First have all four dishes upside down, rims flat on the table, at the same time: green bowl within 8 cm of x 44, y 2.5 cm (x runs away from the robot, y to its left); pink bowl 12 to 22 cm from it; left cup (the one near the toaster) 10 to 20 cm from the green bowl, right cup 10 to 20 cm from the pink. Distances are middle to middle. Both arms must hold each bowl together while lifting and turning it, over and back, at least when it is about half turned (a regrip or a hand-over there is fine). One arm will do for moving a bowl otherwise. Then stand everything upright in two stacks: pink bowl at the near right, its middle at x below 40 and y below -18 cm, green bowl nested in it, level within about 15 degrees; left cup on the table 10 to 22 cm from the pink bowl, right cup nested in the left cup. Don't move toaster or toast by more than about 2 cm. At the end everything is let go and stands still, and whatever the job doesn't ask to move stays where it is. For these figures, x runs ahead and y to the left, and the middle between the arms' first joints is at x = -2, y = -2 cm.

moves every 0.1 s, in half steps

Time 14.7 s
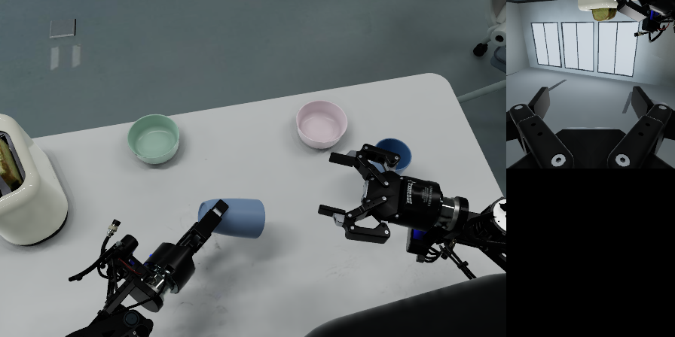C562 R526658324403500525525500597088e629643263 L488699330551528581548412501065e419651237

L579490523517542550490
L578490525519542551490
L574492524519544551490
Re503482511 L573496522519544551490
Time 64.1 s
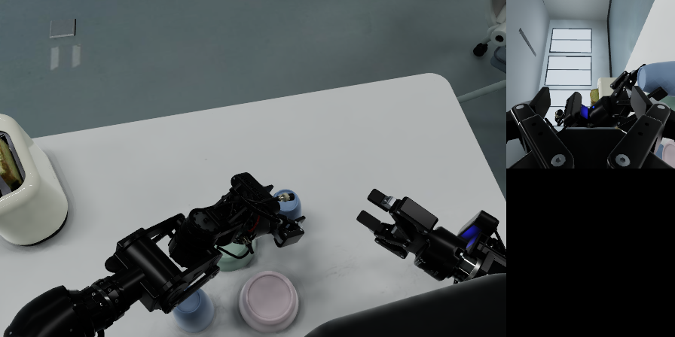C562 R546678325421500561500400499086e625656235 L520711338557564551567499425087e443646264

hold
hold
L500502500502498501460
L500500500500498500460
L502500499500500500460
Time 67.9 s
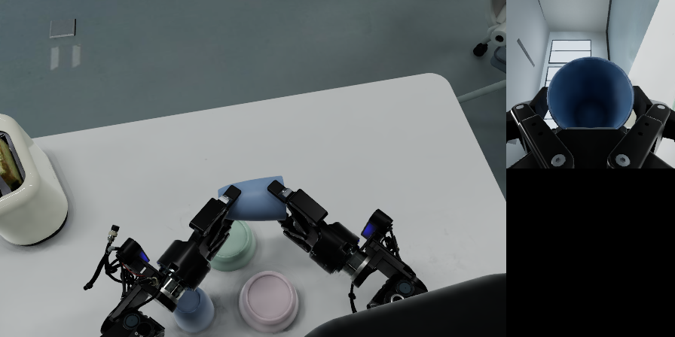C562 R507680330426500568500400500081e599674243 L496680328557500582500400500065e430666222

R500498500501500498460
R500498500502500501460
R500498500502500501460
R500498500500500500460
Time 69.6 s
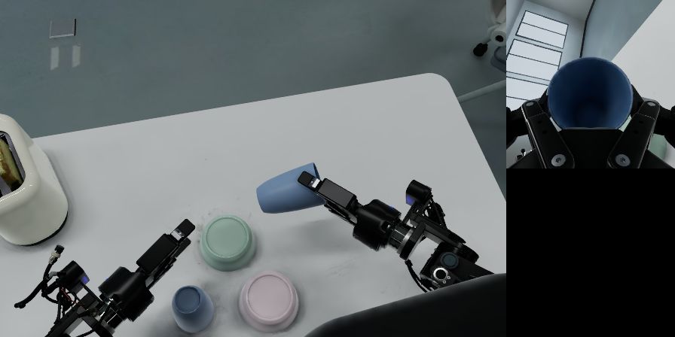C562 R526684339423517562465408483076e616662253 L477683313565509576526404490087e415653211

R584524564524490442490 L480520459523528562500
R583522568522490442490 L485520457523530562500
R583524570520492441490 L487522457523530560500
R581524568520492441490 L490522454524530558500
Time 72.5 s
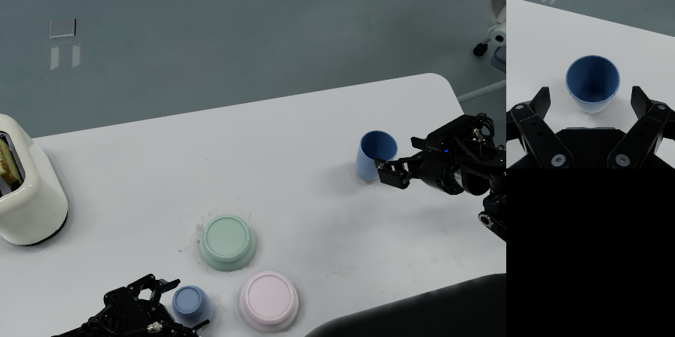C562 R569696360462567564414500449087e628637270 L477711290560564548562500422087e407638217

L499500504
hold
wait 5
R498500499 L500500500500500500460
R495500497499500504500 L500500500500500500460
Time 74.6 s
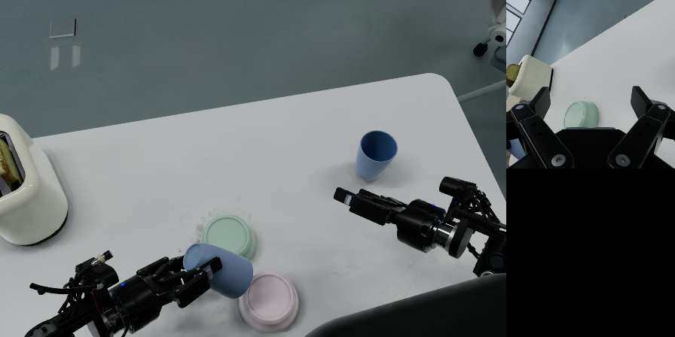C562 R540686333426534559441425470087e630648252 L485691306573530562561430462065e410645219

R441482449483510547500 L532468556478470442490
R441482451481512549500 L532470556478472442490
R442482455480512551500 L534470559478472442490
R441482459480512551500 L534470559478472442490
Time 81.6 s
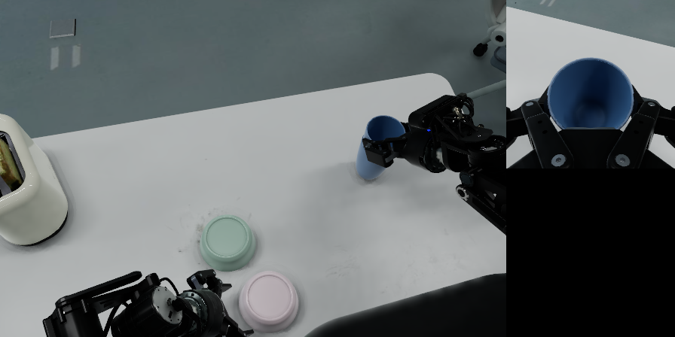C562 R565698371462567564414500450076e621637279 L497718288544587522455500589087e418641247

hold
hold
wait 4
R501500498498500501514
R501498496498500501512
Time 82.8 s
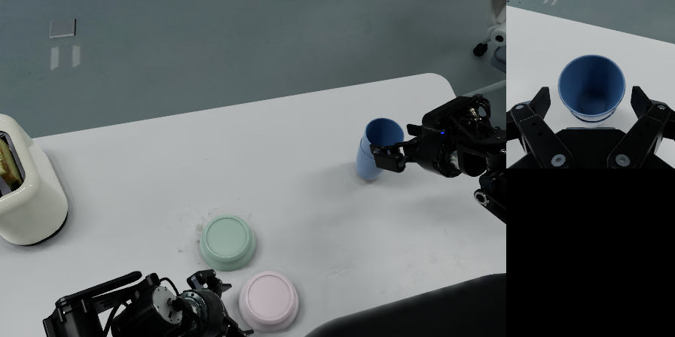C562 R567689363461568562414497450087e627633274 L497718288544587522455500589087e418641247

R505450419477508510500
R476496398458514518500
R451528391456512517500
R447542397459510514500
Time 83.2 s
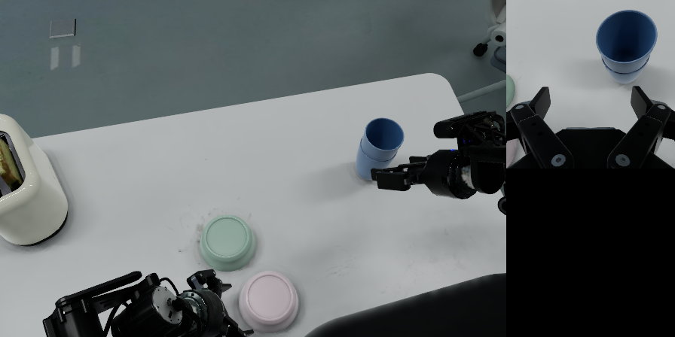C562 R562689343458578546411475462087e631629270 L497718288544587522455500589087e418641247

R438554392461510514500
R436556394461510512500
R434558391461510512500
R434556393466512511500e487518511
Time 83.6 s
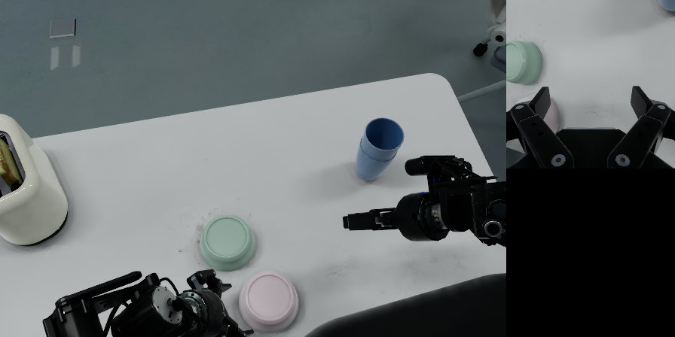C562 R549701322454584527412458479087e629635270 L497718288544587522455500589087e418641247

R433558389467514508500e483516516
R435556389470514504500
R440546399476514504500
R450538410481514501500
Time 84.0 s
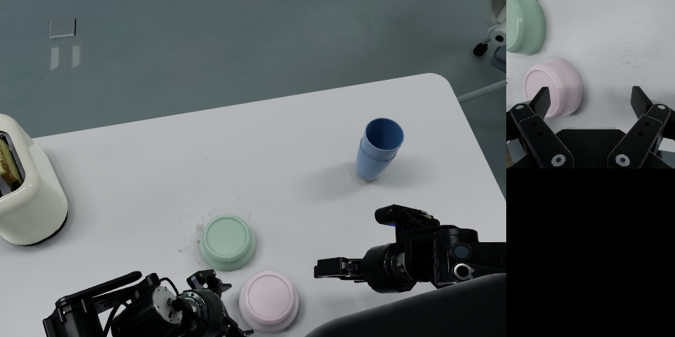C562 R537712300453587516412453500087e624637275 L497718288544587522455500589087e418641247

R465524437488510499500e471492538
R477514456492504500500
R488506482
R496502493e494496507
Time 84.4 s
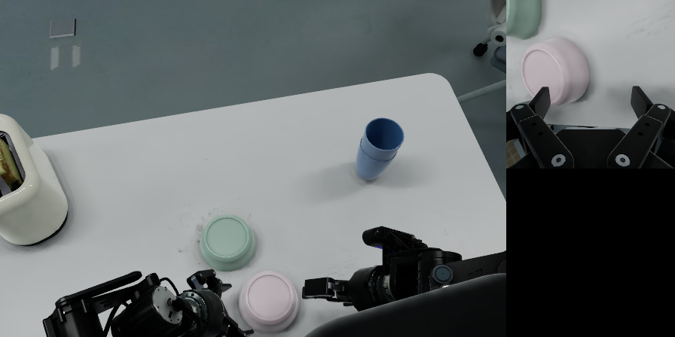C562 R533715293454588513412453505087e621637279 L497718288544587522455500589087e418641247

Re496494507
hold
hold
hold
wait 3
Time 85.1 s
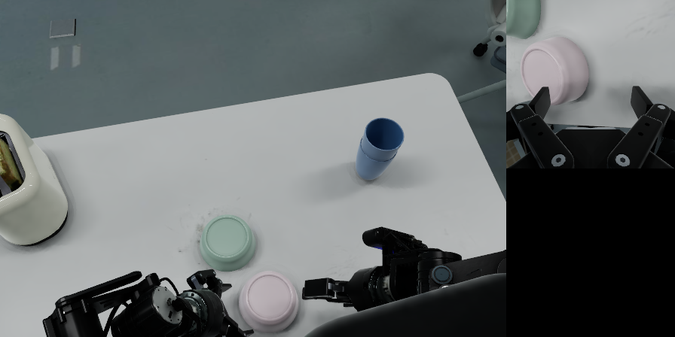C562 R533715293454588513412453505087e621637280 L497718288544587522455500589087e418641247

R498506501500500500460 L504512501
R498514501500500500460 L505522503
R496528501500500500460 L511540505
R494540498500500500477e480500520 L515556504e526508528
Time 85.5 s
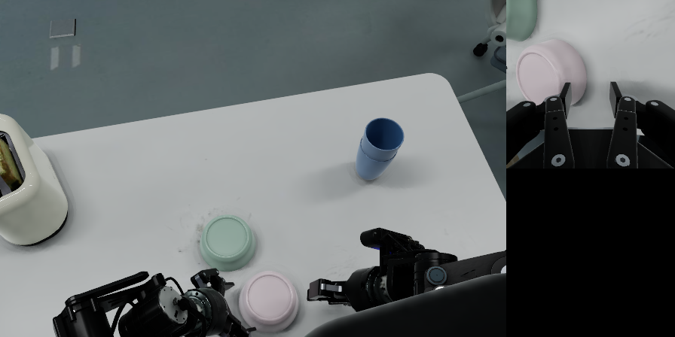C562 R532719293454588514412453505041e619638280 L499724289545587522455500589087e421643248

R492546498498500499489e472500526 L522546504e527500532
R491546502 L520528512
R481528503 L520512512
R475514500 L515508506
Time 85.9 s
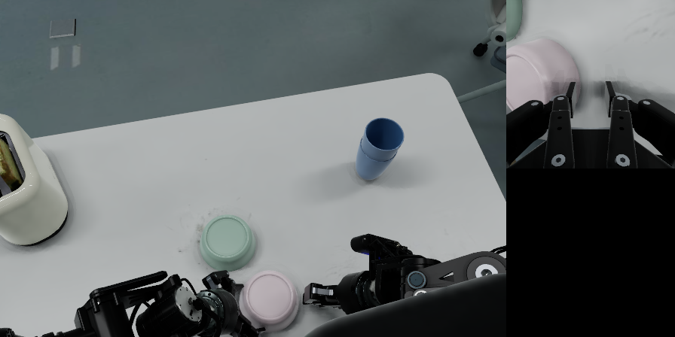C562 R530726294454588513412453506034e614639284 L503729291545587522455500589087e425644253

R478506498e473496524 L507504504e509484521
R482504499e472488526 Le506476522
R485498502
R488496499 L504498499
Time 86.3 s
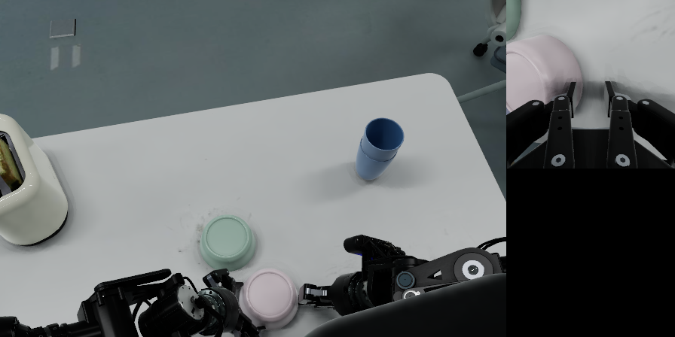C562 R528728294455588513411454506033e611639287 L502730291544587522455500589088e426642256

R490496497 L505498497
R490496497 L505498495
R490496497 L507498496
R490496497 L507498496
R492498498 L505498495
R492498498 L505498495
R490498497 L507498496501500498493
R488498499 L507498496499502498493
R489482503503496505500 L509488496499498489494
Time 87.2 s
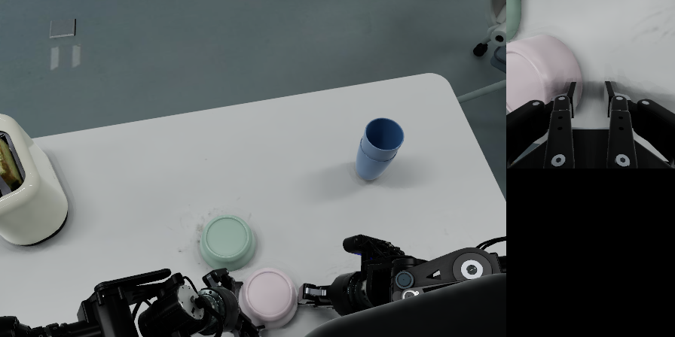C562 R528727294455588513411454506032e611638287 L502730292544587523454500589087e426641255

R488466507504492509500e500466515 L511476499499492481504
R488446513503488511500e510448515 L515460498498488470500e474482483
R490436520505484514500 L519450499497486464500e469482477
R485422525504484518500 L518438503498484460500
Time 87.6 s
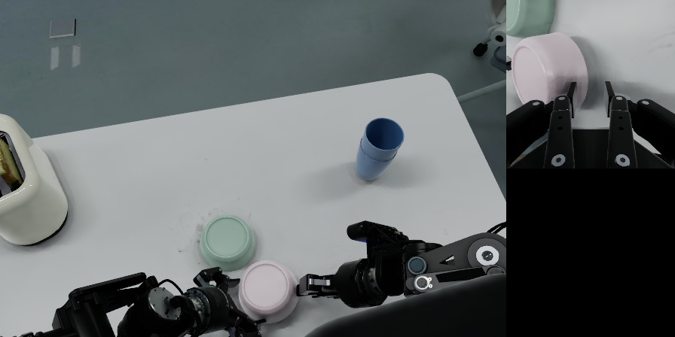C562 R526717297447584511415447497032e614629289 L502723293557578527446510584086e420639251

R484412529501484519500 L522430504498480454500
R480402530497484520500 L526420505498478448500
R479398532494484521500 L528412505497478443500
R476394535492486523500 L528404510498476439500
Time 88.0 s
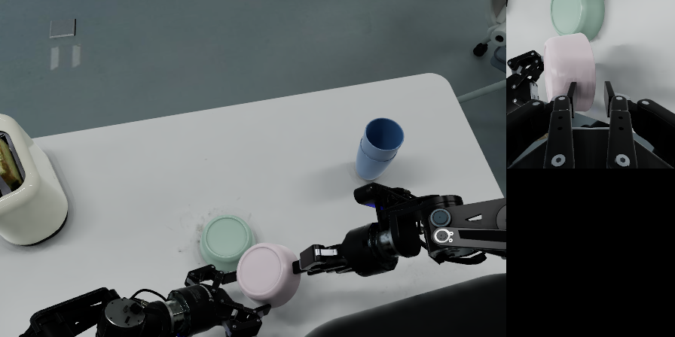C562 R522697303434576500425435490032e618620287 L505709295575555538439533572086e414640241

R479392534490490522500 L530398510498476437500
R477392533487494519500 L530392510499478435500
R477392531483496518500 L528388512501478434500
R477398531484502514500 L525388513501480436500
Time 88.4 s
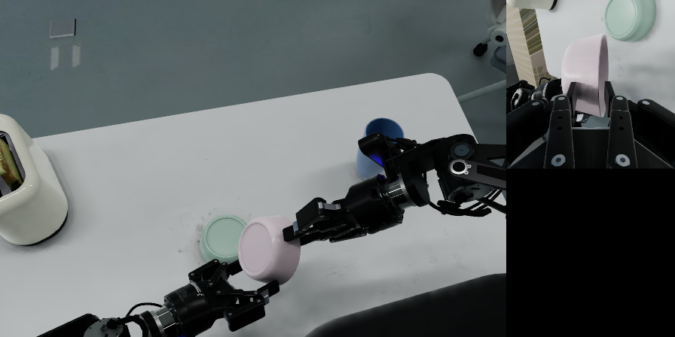C562 R516673308424563489436423497033e618612288 L509689299583520552447559561084e413644233

R478404529482506512500 L525390513500482438500
R477410523483508510500 L523390515504482441500e522550471
R476416520485512508500 L521394516504484441500e530554473
R477424515488514507500 L517400515503486443500
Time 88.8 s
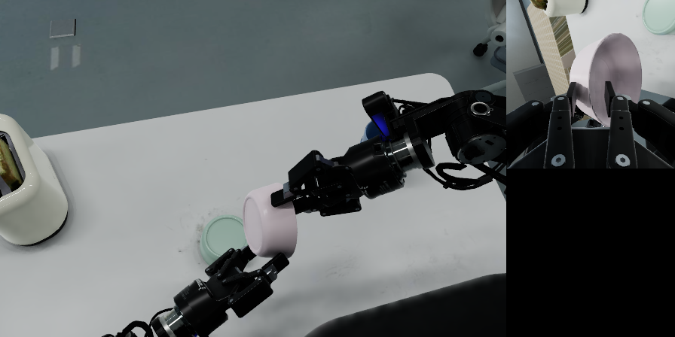C562 R510653312417554487444418512034e616606289 L513669303576486563468577555083e417653228

R482432514488516505500 L512406516505488450500
R487444511491516502500 L507418514505490458500
R487452509494516500500 L505426512506492462500
R490464506496512501500e498466491 L504438509504494468500
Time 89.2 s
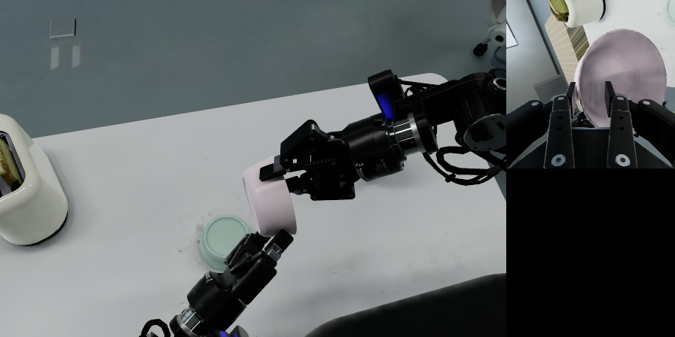C562 R506641315414550494450417524034e615602288 L514654306564464568487582556083e424660227

R495474505498510501500e498466491 L502450507505494474500e532530490
R501492502499506498500 L499470504504496486500e520520489
R504504499 L498486499
R504508499 L499492498
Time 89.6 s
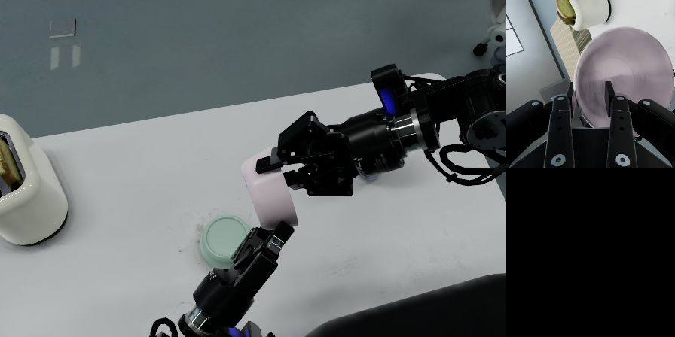C562 R505637315413549496451417526034e615598287 L515650307560459569493582556082e427664226

R504508499 L501492498
R504508501 L501490498
R504510501 L498492499
R504508499 L498492499
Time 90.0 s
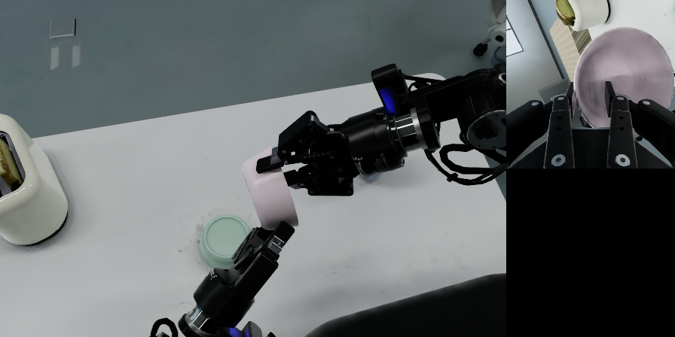C562 R506637315413550497451417526034e615597287 L515650307560459569493583556082e427664226

R504508499 L499492498
R504508499 L499490498
R504506499 L499490498
R504506501 L499490498
R502508501 L499490498
R502508499 L499490498
R502506499 L498492499
R504508499 L498492499
R504508499 L498494499
R504508499 L500494500
R497498503501500498466 L500494500
R490486506501500498466 L498494499
R491492504499498496479 L498494499
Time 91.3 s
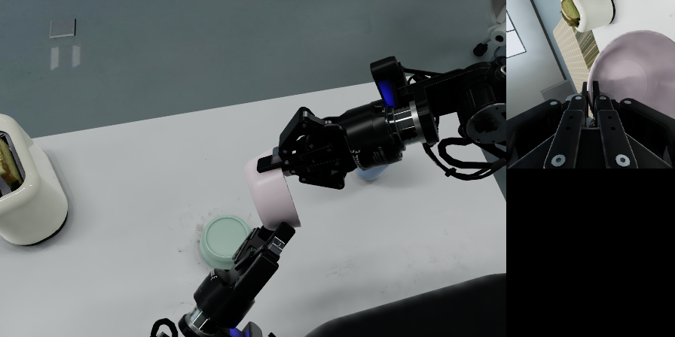C562 R504634316413549497452416527006e614597287 L515649307560458568493582557083e427664226

R496498501499498496495 L498496501
R498500499501498498495e492482498 L497498503
Re495484497
R501504498
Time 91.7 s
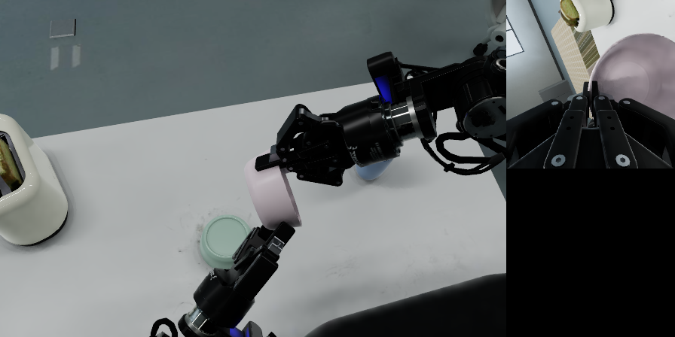C562 R504634317413550497451417526005e613594288 L515649307560457568494582557082e427664226

R501504498
R501504496
R501504496
R501504496
R501504496
R515498500 L490508491500500500514
R530492504 L480516480500500500505
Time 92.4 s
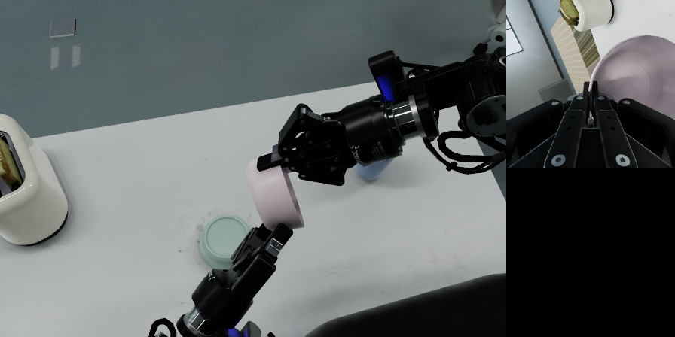C562 R505634317414551496450417526004e613594287 L513649306560456567494581558085e426663225

R551502510515494490497 L463534461498500508500
R560508516529490485497 L454550446498504514500
R563536511538482475497e515478477 L459560460500510539500
R562564507544476468497e509480482 L469568483499514564500e436428485
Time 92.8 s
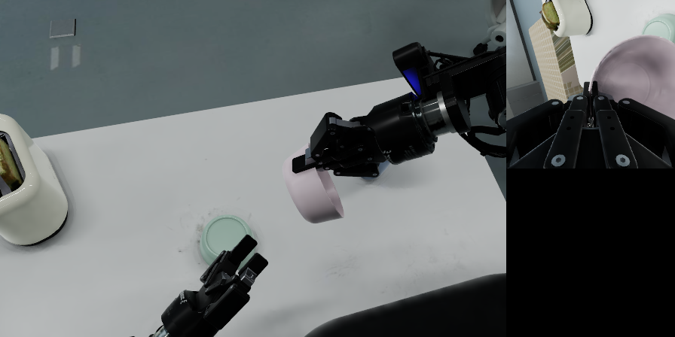C562 R518640319423564500436423502004e617592283 L505658299569469565480578559087e418655219

R559582504540474465497 L468568502502516571500e444424501
R556588501536476466497 L466570511500514568500
R552598498532474467497 L464578517500516568500
R551602495530472467497 L464580519503520567500
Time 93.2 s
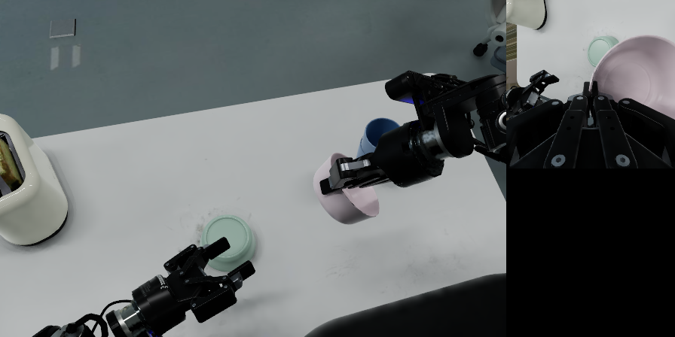C562 R530659320441581508422446469004e618593283 L499672301583506555453560564087e409642223

R551606495526472466497 L458588526503520565500
R547606494526470466497 L457590530502522563500
R547610496525470467497 L457590530500522560500
R545610494523468469497 L458586532500524560500
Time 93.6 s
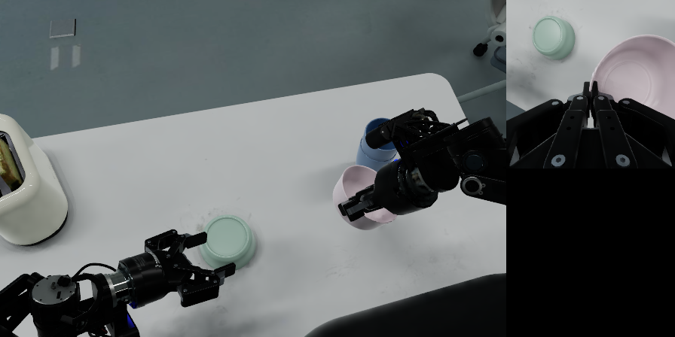C562 R541681321461591516422476443004e616598286 L490691307580543542442535574087e409636232

R544610491521466468497e481528526 L459588530498526560500
R541610493521464468497e476532527 L458586532499526558500
R539610492523462469497 L461586531497524557500
R538608491523460469497 L461582531497524557500
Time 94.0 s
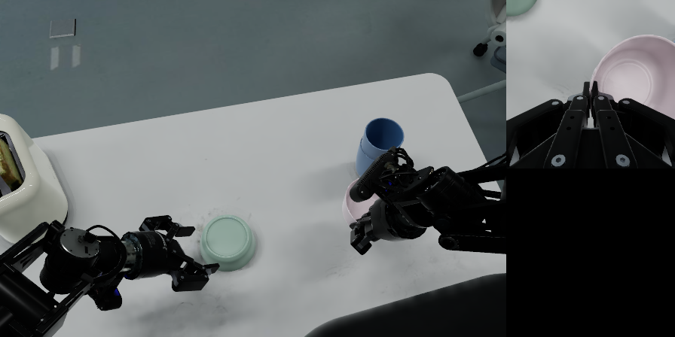C562 R549703322477594526438506422004e612605291 L481708313562573529447512584087e414633246

R529602491520462472497 L468568525498522547500
R521594491516466478497 L474554520498516537500
R512574493508482486497 L483538508498510524500
R504556493501496496497 L491522502498506514500
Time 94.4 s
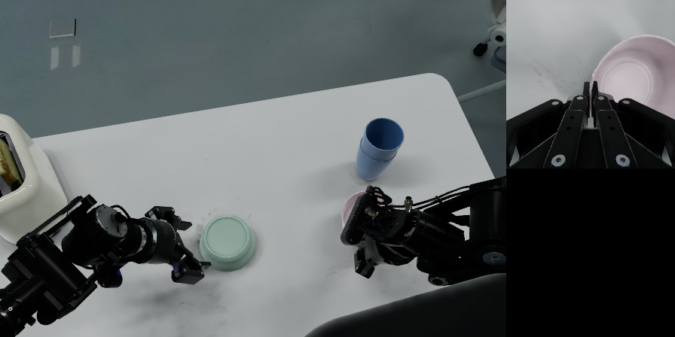C562 R553720320484594531456521413004e606614295 L477717318547585523455501589087e421632255

R499536502 L492514498498502508500e508482517
R502528499 L493510496e505480512
R501514498 L490506497
R501506498 L493506496
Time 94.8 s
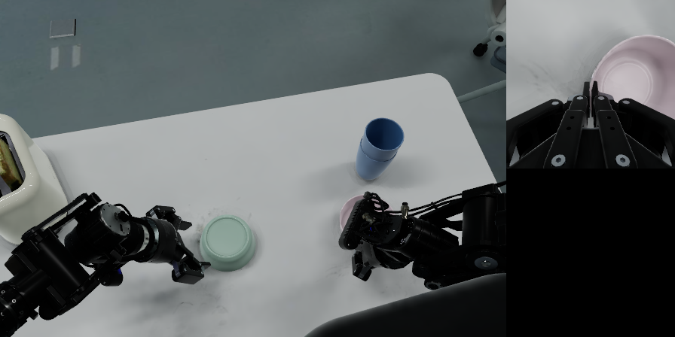C562 R553724320484594532455522413004e605618296 L477718318546586522455500589087e422630257

L495506495
L495506495
L495506495
L495508495
L495508495
L495506497
L495504497
L495504495
L497506495
L497506497
L497506497
L495506497
L495506497
L495506495
L497506495
L497506495
L497504495
L497504495
L497506497
L495506497
L495504497
L497504495
L497506497
R500498500500500500519 L497506497
R500498500500500500519 L495504497
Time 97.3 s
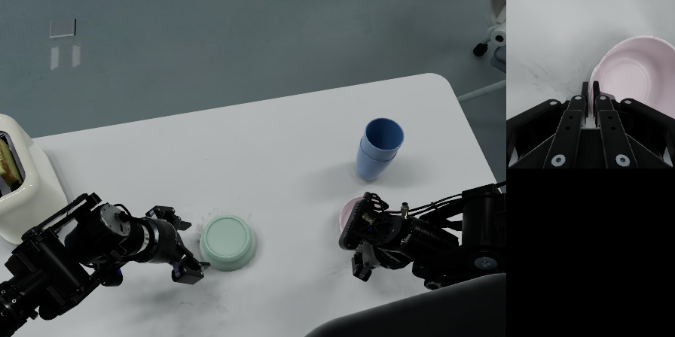C562 R553725320484594532456522413013e605617296 L476718318545586522455500589087e422630257

R504478493500500500515 L495504495
R508458486 L497504495
R504434485495508505500 L497504495
R500420484489518509500 L497506497
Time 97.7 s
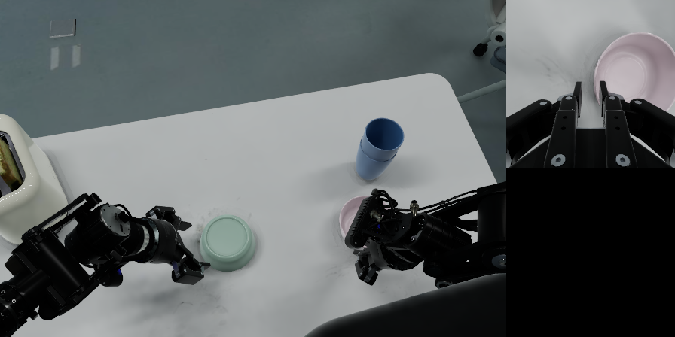C562 R554715316483594528452517414022e608612294 L477718317545586522455500589087e422630257

R474444495480536520500 L497506497
R451476505472550526500 L495506497
R432496513474554528500 L497504495
R424504515474554528500 L497504495
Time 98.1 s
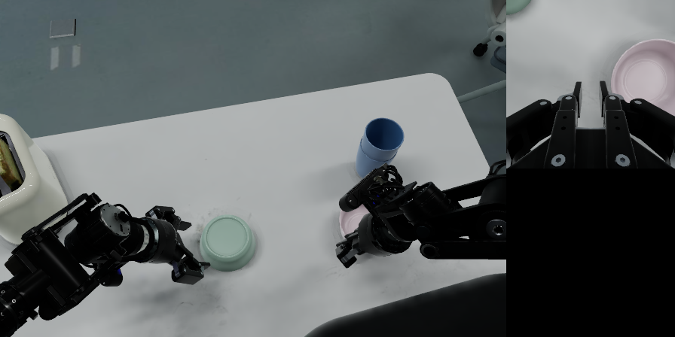C562 R543710317473595518423491436022e608612294 L476718317545586522455500589087e422630257

R420510514474552526500 L497504495
R415512514477552525500 L497506497
R412514511475554524500 L497506497
R412516511475554524500 L497504497
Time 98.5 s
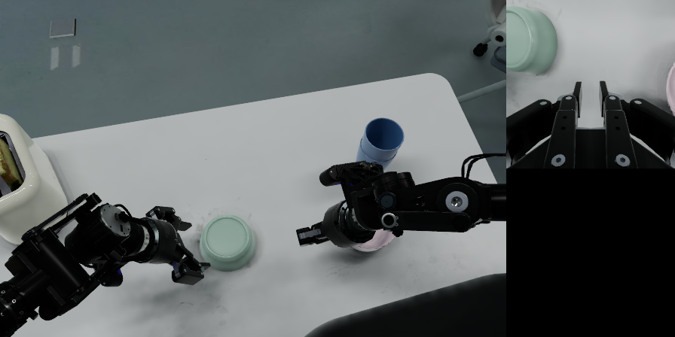C562 R525713320462591514409466475022e601620297 L477718317545586522455500589087e422630257

R422514512478546521500e453526514 L497504497
R434514507481538518500e455518513 L497504497
R454508510489526511500 L497504497
R468506504492518508500 L497504497
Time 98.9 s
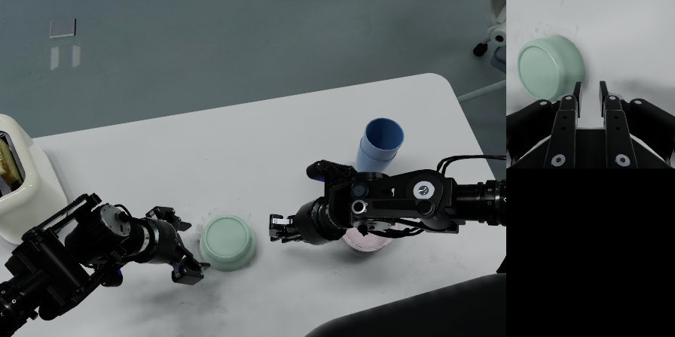C562 R514715322455588513411454502022e594624299 L476718317545586522455500589087e422630257

R485502500497508505500 L498504499
R494500498e493494502 L498502499
Re495490503
hold
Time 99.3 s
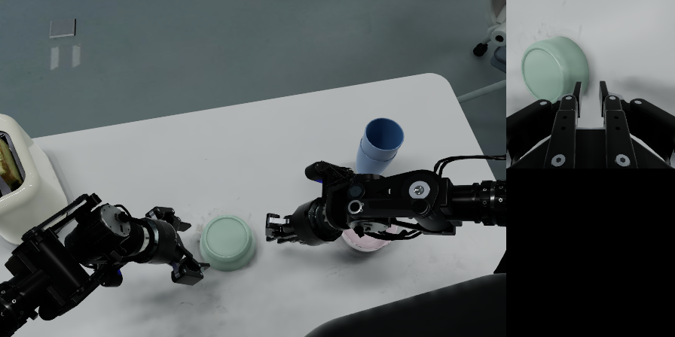C562 R512715322454588514412453505022e592624300 L476718317545587522455500589087e422630257

hold
hold
R499506502498502499511 L502512501
R498514501500502500511 L505522503
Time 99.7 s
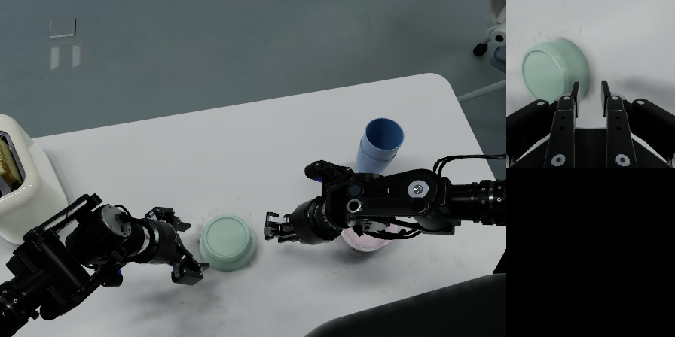C562 R512716323454588514412453505028e592625300 L476719317545587522455500589087e423631257

R496528499500500500507 L513542506
R496542499 L519556507
R494548500e473520501 L523546506
R490548499e469522500 L525530509
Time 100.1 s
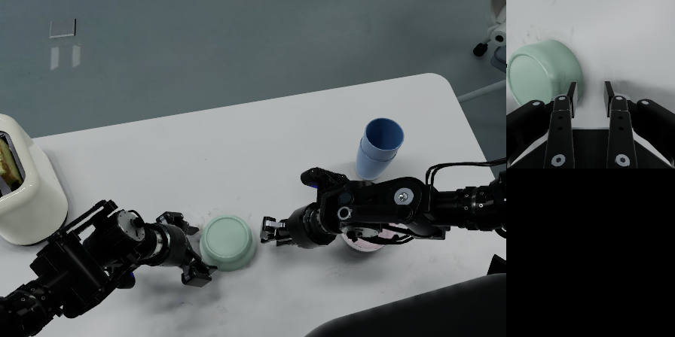C562 R510724323454587514412453506032e588629300 L480728319545587522455500589087e428636260

R484530500 L520514510
R480514499 L517508507e517496515
R480506497 L509504505e511492511
R484506498 L503498505
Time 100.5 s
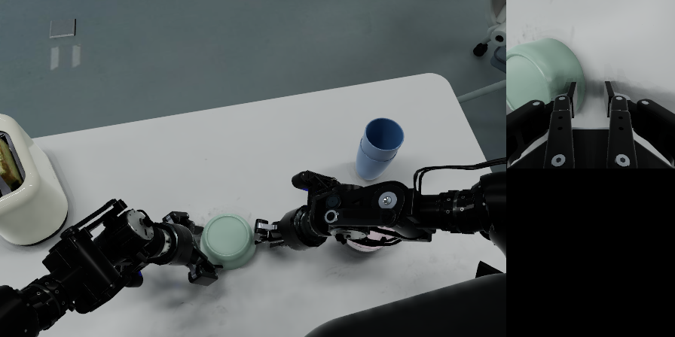C562 R508727324455588514412453505032e584631300 L481730320544587522455500589088e430637262

R488502497 L506496502
R491500495 L508498500
R493498494 L509498498
R493498494 L509496498
R493498494 L509496498
R493498494 L509496498
R493498494 L511498499
R493498494 L511498499
R491498494 L509498498501502498493
